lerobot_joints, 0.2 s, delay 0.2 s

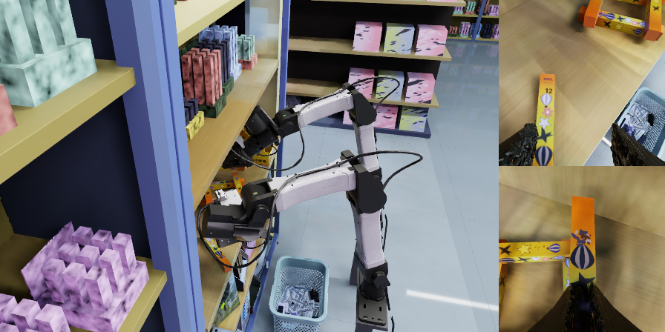R joints 25 106 89 -19 6 0, 497 -21 86, 77 23 -60, 33 -94 7, 12. L joints 26 104 93 -63 49 68, 399 285 85, 48 -61 -63, -77 -64 3, 55. Camera 147 1055 783, 21 -82 -53, -97 -24 0
{"right_j1.pos": 24.7, "right_j2.pos": 105.9, "right_j3.pos": 88.6, "right_j4.pos": -19.1, "right_j5.pos": 6.5, "right_j6.pos": -0.1, "right_grip.pos": 13, "left_j1.pos": 26.2, "left_j2.pos": 103.6, "left_j3.pos": 92.7, "left_j4.pos": -63.3, "left_j5.pos": 49.5, "left_j6.pos": 68.0, "left_grip.pos": 59}

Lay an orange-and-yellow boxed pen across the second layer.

{"right_j1.pos": 22.4, "right_j2.pos": 111.0, "right_j3.pos": 95.3, "right_j4.pos": -27.0, "right_j5.pos": -2.1, "right_j6.pos": -2.4, "right_grip.pos": 0, "left_j1.pos": 31.0, "left_j2.pos": 105.5, "left_j3.pos": 95.1, "left_j4.pos": -66.4, "left_j5.pos": 46.8, "left_j6.pos": 72.0, "left_grip.pos": 60}
